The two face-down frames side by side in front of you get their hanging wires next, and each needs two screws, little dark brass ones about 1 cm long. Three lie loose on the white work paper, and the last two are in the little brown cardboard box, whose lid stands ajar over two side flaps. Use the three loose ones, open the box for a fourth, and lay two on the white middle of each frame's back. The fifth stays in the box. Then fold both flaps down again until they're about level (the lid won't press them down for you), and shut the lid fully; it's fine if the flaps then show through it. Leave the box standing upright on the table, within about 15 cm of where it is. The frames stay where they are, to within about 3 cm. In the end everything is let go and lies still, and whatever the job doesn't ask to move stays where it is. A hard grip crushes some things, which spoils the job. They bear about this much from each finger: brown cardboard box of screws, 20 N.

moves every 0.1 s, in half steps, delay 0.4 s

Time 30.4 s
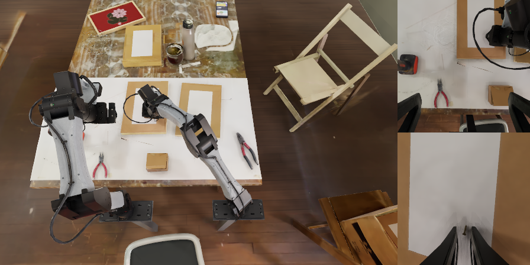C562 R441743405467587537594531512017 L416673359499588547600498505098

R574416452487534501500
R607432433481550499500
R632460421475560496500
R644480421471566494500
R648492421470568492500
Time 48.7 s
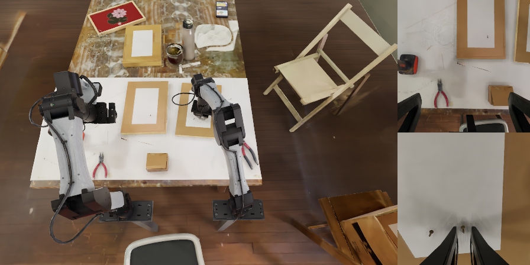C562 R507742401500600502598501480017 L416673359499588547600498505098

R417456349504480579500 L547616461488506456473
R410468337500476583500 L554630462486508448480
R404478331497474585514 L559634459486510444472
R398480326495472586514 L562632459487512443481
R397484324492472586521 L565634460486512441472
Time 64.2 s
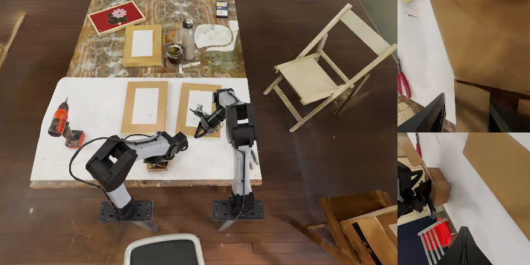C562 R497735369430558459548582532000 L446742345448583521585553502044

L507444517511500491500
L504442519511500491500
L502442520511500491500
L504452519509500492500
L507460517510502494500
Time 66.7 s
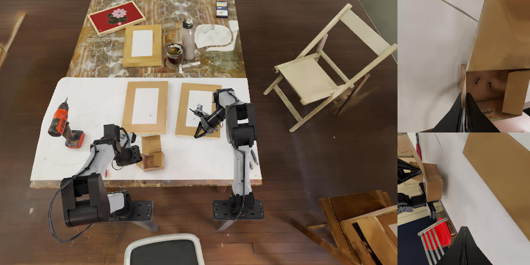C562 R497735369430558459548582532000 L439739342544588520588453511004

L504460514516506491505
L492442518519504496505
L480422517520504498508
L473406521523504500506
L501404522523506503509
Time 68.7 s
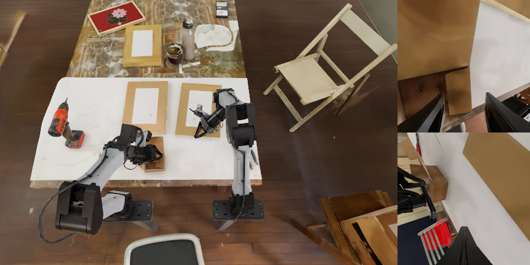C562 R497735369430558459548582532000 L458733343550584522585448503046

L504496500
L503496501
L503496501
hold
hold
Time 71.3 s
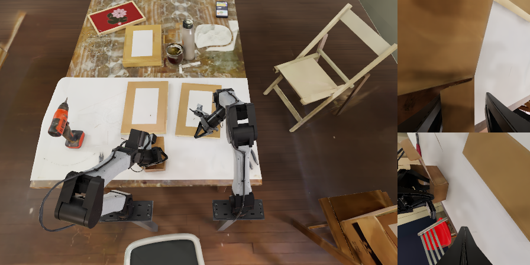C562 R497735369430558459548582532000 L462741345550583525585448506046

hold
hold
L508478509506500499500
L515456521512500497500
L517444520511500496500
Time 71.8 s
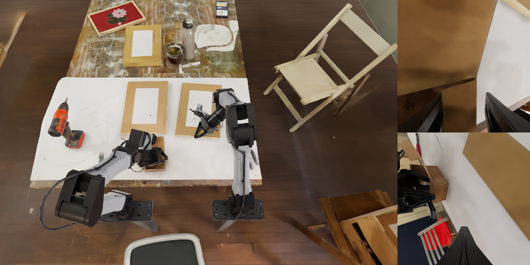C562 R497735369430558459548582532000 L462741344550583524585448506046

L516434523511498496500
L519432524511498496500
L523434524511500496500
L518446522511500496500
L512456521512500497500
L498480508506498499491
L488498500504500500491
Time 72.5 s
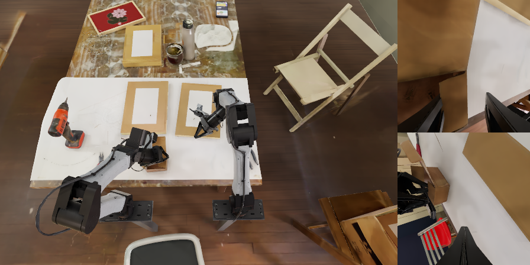C562 R497735369430558459548582532000 L464735344550583525585447506046

L487496505503500505476
L490494511503500512480
L495490512502500531481
L500488516502500547489
L506478526506498561495
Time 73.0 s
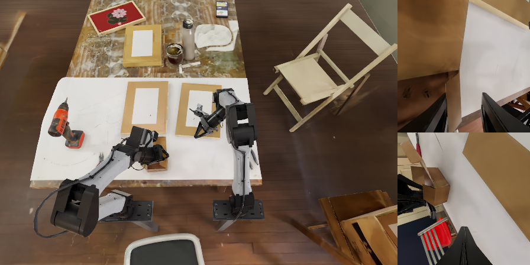C562 R497735369430558459548582532000 L465734344550583526585447506027

L501478530507492572500
L499482531508490577500
L497482534512488576500
L499480538515488577500
L501480537518490578500
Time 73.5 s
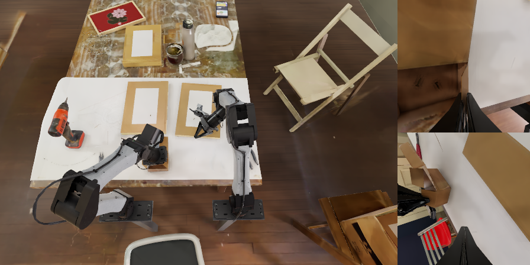C562 R497735369430558459548582532000 L466736341524596517597476503005

L503482537520490570500
L506482538521492560500
L507480535521494543500
L510480533519496528500
L509480527517496513500
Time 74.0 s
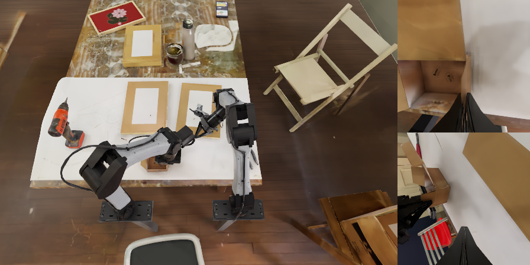C562 R497735369430558459548582532000 L466737341470595512595530501005

L510482524515498505500
L515466517513498502505
L523452512511500498505
L531426510511500496507
L532404507512500493505
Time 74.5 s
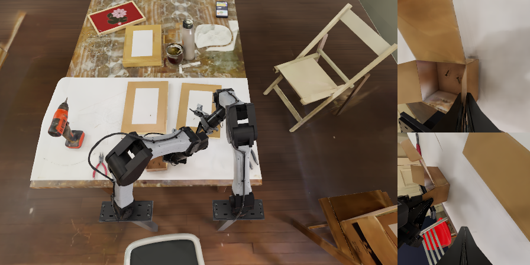C562 R497735369430558459548582532000 L466737343451586516587549505005

L503420505510496473500
L471442503507492452500
L447470496499490438500
L435494492490494436500
L452514486486500444500
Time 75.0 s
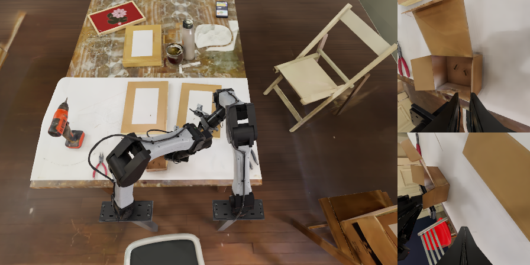C562 R497735369430558459548582532000 L469726343451586517587549506014

L467518482485506451500
L484520481483510463500
L493520483485510474500
L503512489490510483500
L505502493496508489500
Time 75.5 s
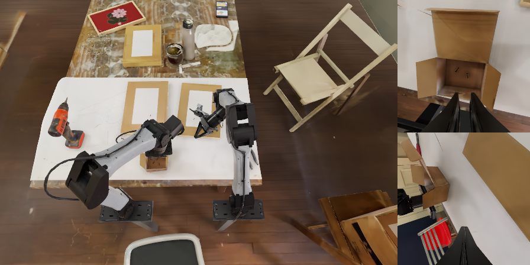C562 R497735369430558459548582532000 L457725344487598515598511518014

L505494497498506492500
L503492501501504495500
L501492502
L501492502
L501492502
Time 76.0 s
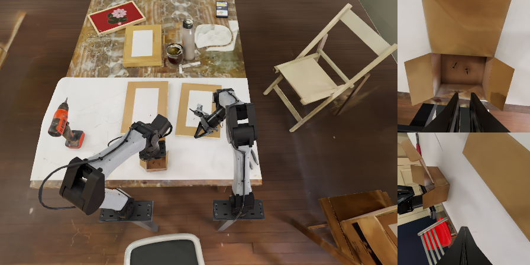C562 R497735369430558459548582532000 L456728341497600508599502514014

L500494500
hold
hold
hold
hold
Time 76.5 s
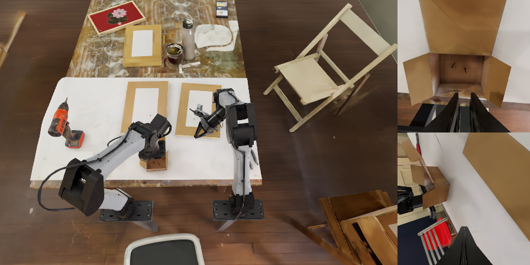C562 R497735369430558459548582532000 L456727341498600509599500513014

L501520497491494501500
L500540493483490503500
L504562491478486501500
L504576486478484501500
L502578487484486500500
L500578488489490502500
L497572488492492502500
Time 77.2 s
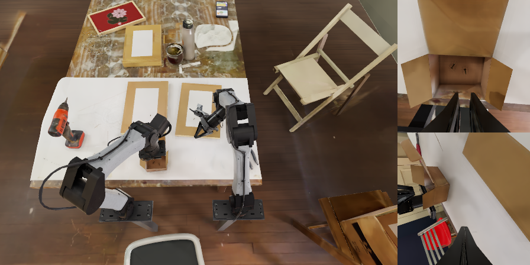C562 R497735369430558459548582532000 L456731342498600505599501515014

L496568489492494502500
L498550492496494500500
L500534496498496501500
L498518497
L497514495
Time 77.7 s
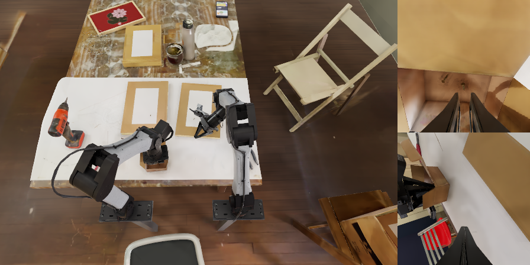C562 R497735369430558459548582532000 L457745341499600501598501519014

L496512493497496502500
L498512492497496502500
L499510494497496502500
L497508495497496502500
L498508497
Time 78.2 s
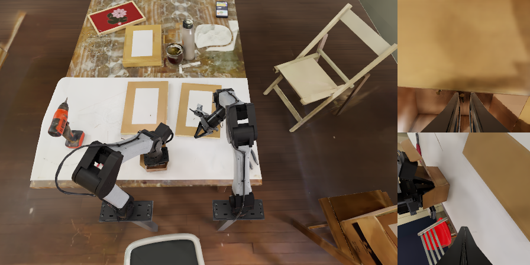C562 R497735369430558459548582532000 L457748342500600502598499519014

L500506496
L501504497498498501485
L499504498498500501485
L501504497
L501504497
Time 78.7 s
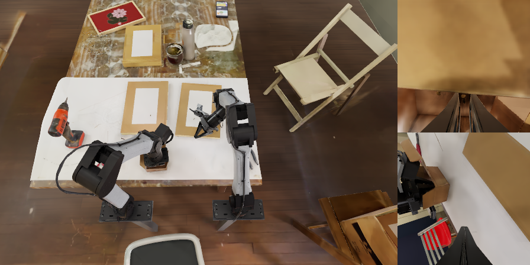C562 R497735369430558459548582532000 L457749341500600501598500520014

L501504497
L508480509503500498498
L514458520509500495498
L515440521510500494498
L515422526512500493498
L516404528516502491498
L515394526516502491498
L513398522514502492498
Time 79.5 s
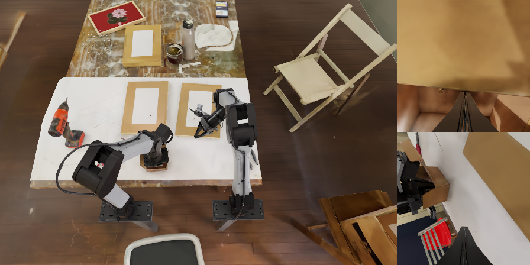C562 R497735369430558459548582532000 L456748340498600499598502522003

L513404522512502493498
L507432512507502496498
L503456505505502497498
L503468505505502497498
L506470510509502495498
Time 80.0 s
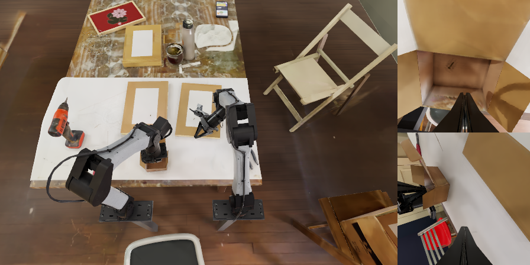C562 R497735369430558459548582532000 L457734340498600499598502522003

L508470514510502494498
L509470516510502494498
L509470516510502494498
L509470516510502494498
L505474513509502495498
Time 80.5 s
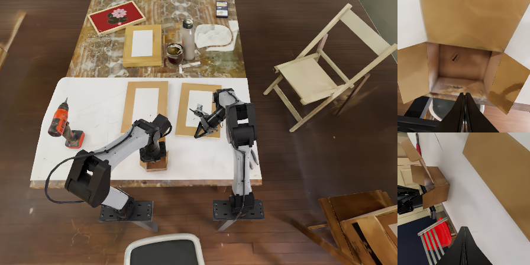C562 R497735369430558459548582532000 L456732339497600497598503522003

L505482509505502497498
L502492503
hold
hold
hold
L499480519504500500497
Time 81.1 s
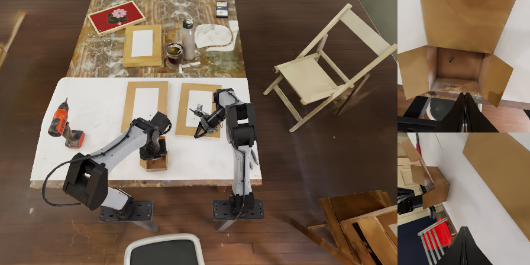C562 R497735369430558459548582532000 L457728341500600501598500522003

L500462535508500498497
L484446565508502498498
L468444581
L451466610499506503498
L442490627496510505498
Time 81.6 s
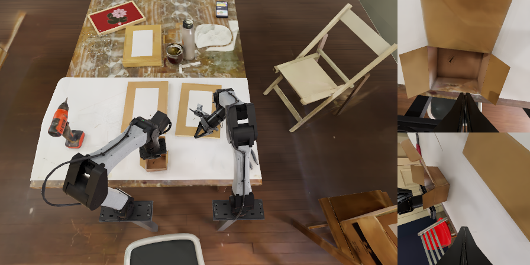C562 R497735369430558459548582532000 L458725343501600503598499521003

L437518634494514506498
L439532633496516505498
L440554632496516505498
L442568631498516504498
L444582623495514503498
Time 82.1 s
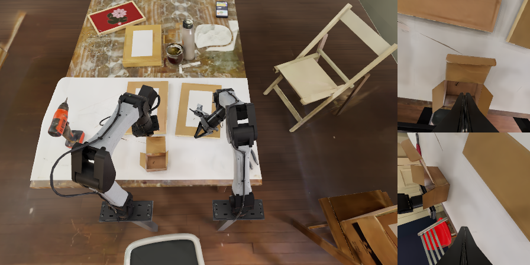C562 R497735369430558459548582532000 L448715367501600506597497523003

L445586620495514503498
L452588600493512504498
L459594580492510502498
L474604531485506502498
L486616492480504502498
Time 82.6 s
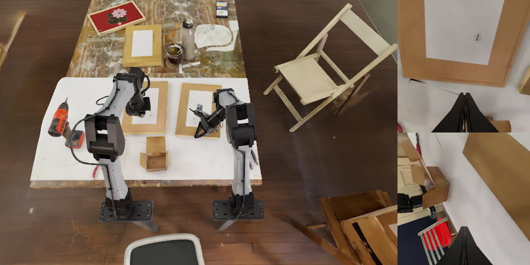C562 R497735369430558459548582532000 L436726395500600505599499517003

L494600478482502501498
L496588470482502501497
L497548483489500502497
L496514498498500501497
L496508498499500503515
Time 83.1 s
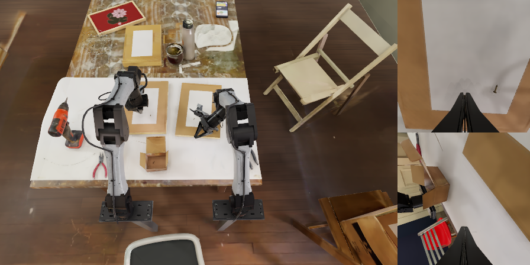C562 R497735369430558459548582532000 L431741404500600502599500513003

L496510498499500503515
L496510498498500501511
L496510498
L496510498
L496508498
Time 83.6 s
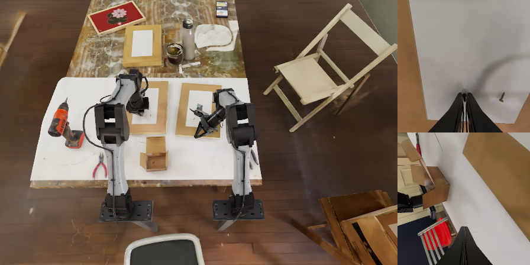C562 R497735369430558459548582532000 L431744404500600500599500512016

L496484505503498501500
L496460509505498501500
L498430492506500503500
L498406476508500502500
L499396436511500507500
L502402400514502513500
L503420371509502516500
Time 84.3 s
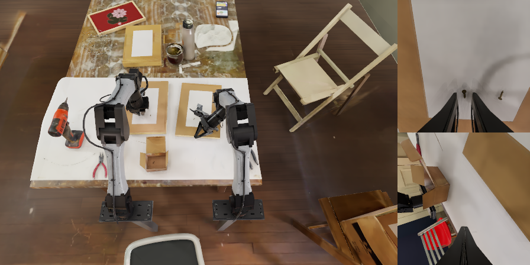C562 R497735369430558459548582532000 L431741404500600500599500512017

L506432364508504518500
L507454357506502518495
L503466355507502519495
L501488351507500519491
L499504352507498519493
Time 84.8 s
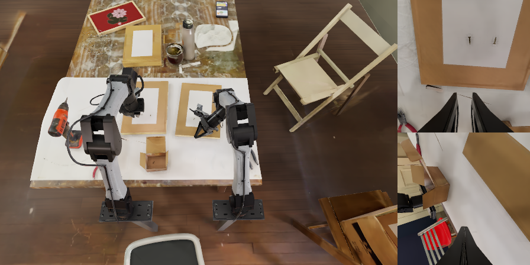C562 R497735369430558459548582532000 L431721384495600508599504510017

L499526367506498518492
L498540385506496518500
L495554420505496516500
L492562447504494514500
L489572469498494513500
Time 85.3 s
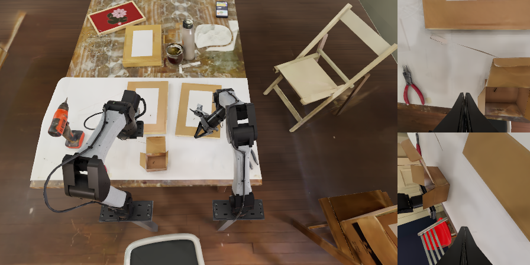C562 R497735369430558459548582532000 L433717354487598514599512506000

L489578477491494512500
L491562480489496509500
L491550480489496509500
L492530482492498507500
L493522483494498506500
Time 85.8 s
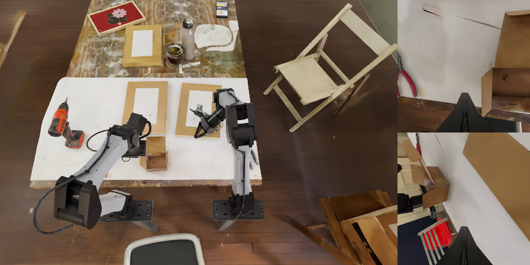C562 R497735369430558459548582532000 L433728344482597518598517507000

L494518485494498506500
L494516485494498506500
L495516487494498506500
L495516487494498506500
L494514490496498505500
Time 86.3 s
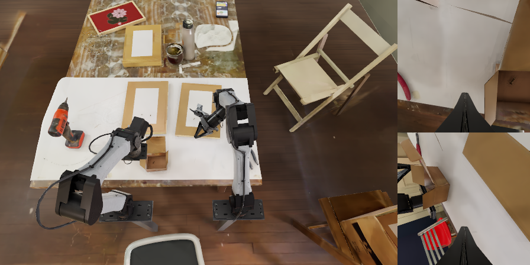C562 R497735369430558459548582532000 L433732343481597515598518507000

L496508493
L498502497
hold
hold
hold
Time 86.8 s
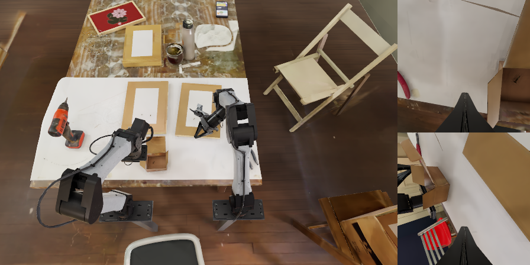C562 R497735369430558459548582532000 L432734342479597513598520507000

L505500501
L513498502
L525496504
L535492508
L540486514
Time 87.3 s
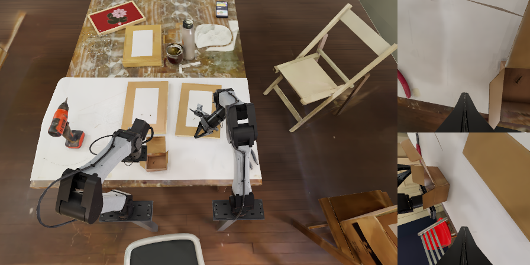C562 R497735369430558459548582532000 L432734342478597513598521507000

L544480520506498499500
L548480523507498496500
L551482519506496494500
L546494515504496495500
L545504513504494495500
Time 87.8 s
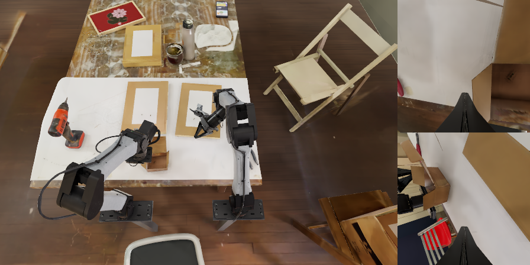C562 R497735369430558459548582532000 L438735341477597512597523504000

L535512512504494495500
L530514512506496494500
L523512512506496494500
L514514501
L507512496
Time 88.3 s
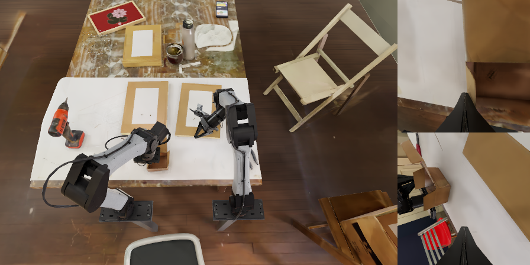C562 R497735369430558459548582532000 L445737341476596511597524504000

L504508495
L507476505501500495500
L514448515508500490500
L535414517510500481500
L561384525514502469500
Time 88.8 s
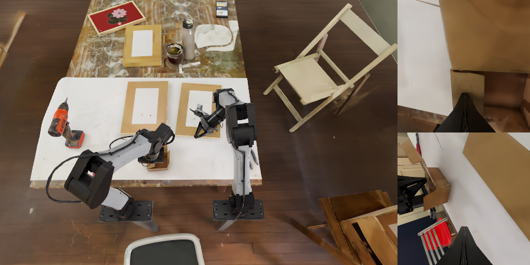C562 R497735369430558459548582532000 L448739343477596514597522507000

L598376526514502452500
L623382521510502441500
L633440510501500439500
L634494500493500440500
L593536492488500456500
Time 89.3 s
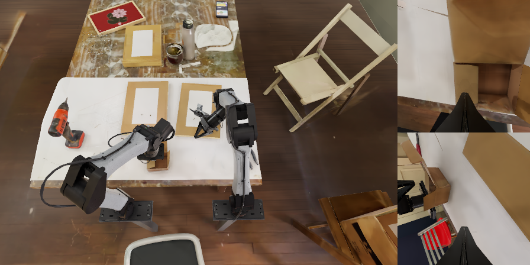C562 R497735369430558459548582532000 L453726344485597517599514506000

L548562483486500471500
L517568478486500485500
L510562485489502490500
L507544489492502493500
L506532490493502495500
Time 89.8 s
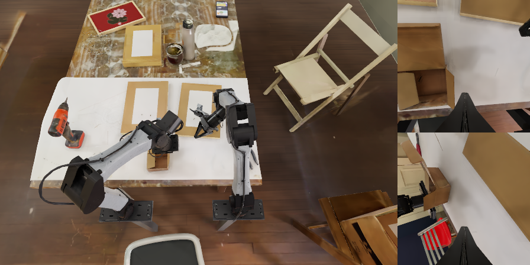C562 R497735369430558459548582532000 L474724347515597520598484506000

L507514492494502494500
L506506494494502494500
L507502496495502496500
L507502496495502496500
L507500496497502495500
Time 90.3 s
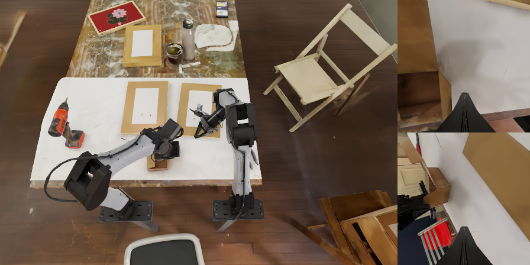C562 R497735369430558459548582532000 L474734346517597518598482506000

L508498498497502495500
L506498499
L504498500
hold
hold
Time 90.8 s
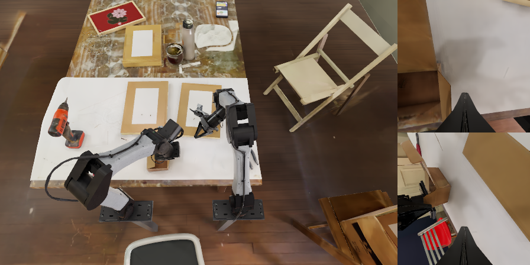C562 R497735369430558459548582532000 L475734345517597517598481506000

hold
hold
L492498502
L486496504
L473494502
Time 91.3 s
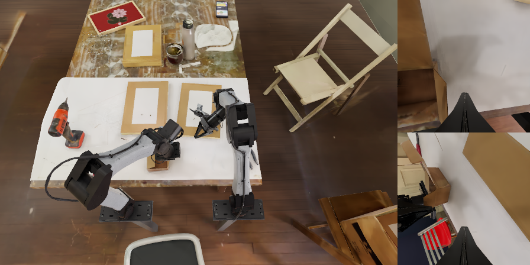C562 R497735369430558459548582532000 L475734345519597516598480506000

L464494498500504500500
L456492491
L455494489
L455506487
L460516486
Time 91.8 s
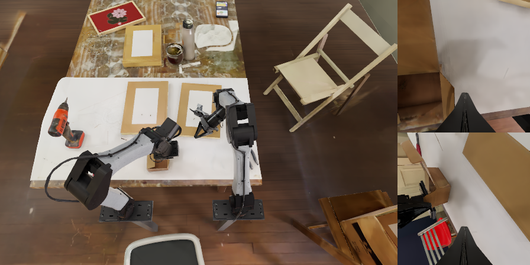C562 R497735369430558459548582532000 L472734346519597516598479507000

L470522485
L479524487
L487520489
L490516492
L494506494
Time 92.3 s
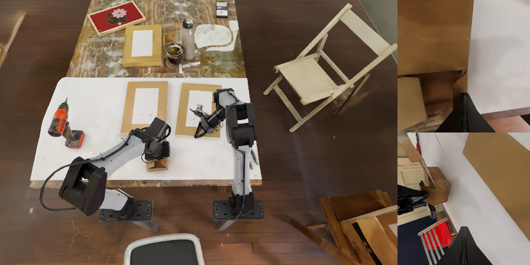C562 R497735369430558459548582532000 L464736345519597515598480507000

L494504494
L499472503506502499500
L503442512512502497500
R485498511504500502500 L488432500511500482500
R473494521508500502500 L476430495509498467500
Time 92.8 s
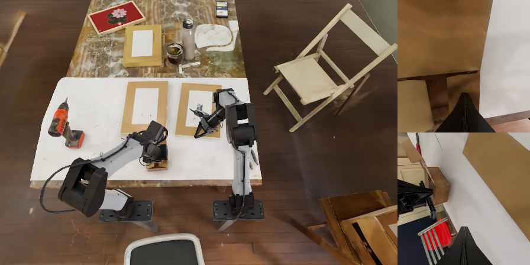C562 R497735369430558459548582532000 L462739344520597515598479505000

R441496525509500499500 L460452484505498449500
R409500518 L458480471503502433500
R380504508499498498500 L465508460497506423500
R369506505495502496500 L479516457497512419500
R385508505493504495500 L496506465502516425500
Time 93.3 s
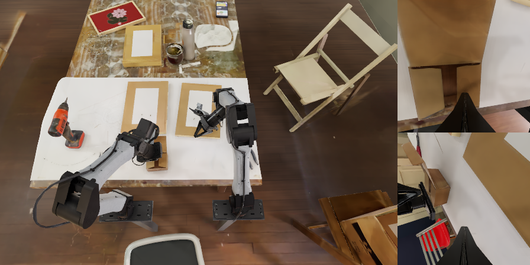C562 R495735372429559462548580536000 L456730344530593519594468511000

R404508503487506494500 L503496477512516433500
R438512497485508495500 L508486490521514448500
R461518493484506493500 L508486498523512464500
R479512492488506495500 L512486500520510479500
R485508497494504497500 L512488500514506487500
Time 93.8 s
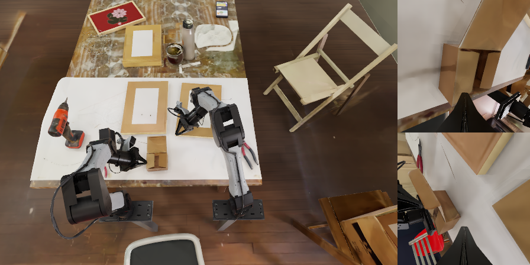C562 R471735373432562460547578541000 L445734337567573514570432523000

R489504497 L511488498509504492500
R489504497 L508492498505502493500
R489504497 L507494496503500494500
R489504497 L507494496501500495500
R491502496 L507496496
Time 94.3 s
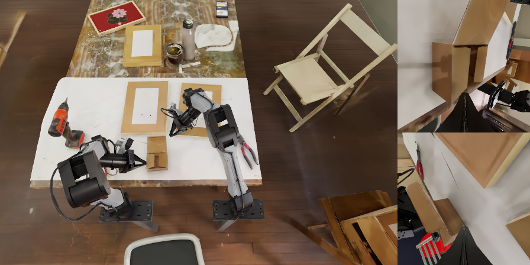C562 R468737372433562459551579535000 L445733337576562517561422514000

R495502499 L505496497
L503498498
hold
hold
hold
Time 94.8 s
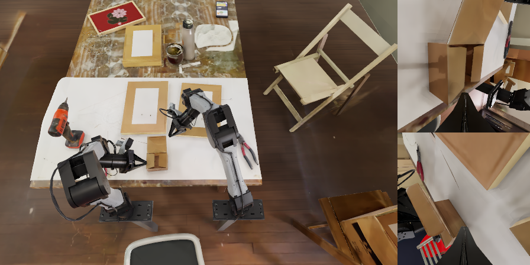C562 R466737372433562459551579534000 L446733337578560517559420513000

hold
R492502498501498502500 L504512495500500500500
R484506496501496502500 L507524492499498498500
R478520478497496499500 L508532493
R475532466 L508536498
R483532463493500495500 L504530502495496499500
